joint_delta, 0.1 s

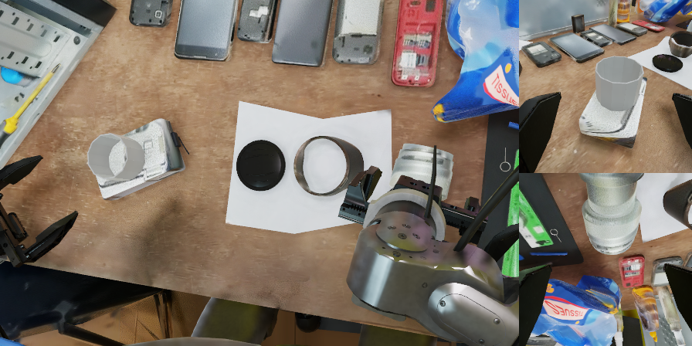R joints -18 -71 15 -54 -36 -13 91, 185 -167 119, 34 -8 -94, 30 95 3, 82. L joints 14 43 36 15 -36 -9 -85, 183 261 99, 62 -76 -21, -77 -64 2, 82. Camera 162 -197 709, 6 31 -95, 2 -95 -31

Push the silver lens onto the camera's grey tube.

R291463782485495640511500 L493530454547459452495500
